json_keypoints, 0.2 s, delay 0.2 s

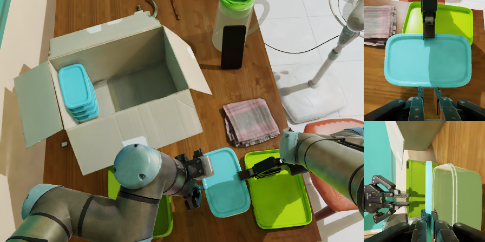R 301 -216 102, -12 97 -22, 2 -22 -97, 9. L 286 -87 131, 6 -40 -91, -99 -12 -1, 18. Camera 119 -26 901, 41 -5 -91, -12 -99 0
{"right": {"points": [316.1, -332.5, 129.4, 301.1, -213.2, 116.7, 301.7, -219.8, 88.2]}, "left": {"points": [279.7, -38.5, 240.4, 267.5, -89.0, 130.6, 305.2, -84.3, 130.8]}}

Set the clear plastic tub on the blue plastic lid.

{"right": {"points": [317.5, -335.4, 123.6, 301.4, -217.3, 106.3, 301.9, -221.8, 86.8]}, "left": {"points": [279.6, -38.5, 240.4, 267.5, -88.9, 130.6, 304.8, -84.2, 130.7]}}
